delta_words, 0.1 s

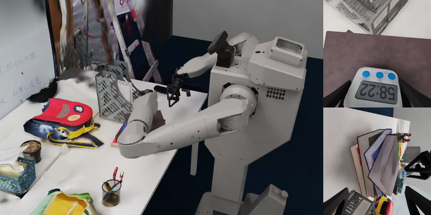R 49 1199 1812, -34 43 -84, -16 -90 -40, 78. L -98 1174 1650, -15 85 50, 96 0 28, 65. Base. Camera 1360, 0 56 83, 100 0 0

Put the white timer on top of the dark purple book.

R right 0 open 1 L right 4 down 11 away 2 tipaway 0 close 11
